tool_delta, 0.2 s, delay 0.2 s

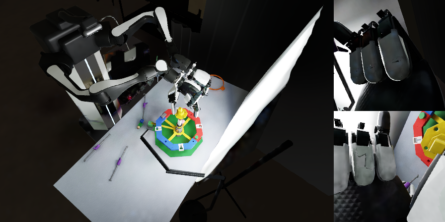R 86 697 436, -16 77 -62, -98 -17 5, 82, tips 36 121 70, 37 14 77, 23 74 8, 39 72 -5, 53 72 -17. L 181 829 631, -9 59 -80, 98 -9 -18, 13, tips 31 -92 69, 31 -52 72, 20 -74 9, 32 -73 -5, 47 -73 -20. Camera 1024, 0 84 54, 100 0 0

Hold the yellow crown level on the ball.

R509499499498500502513t499503500i499496500 L499513519490506503487t500500500r500500500
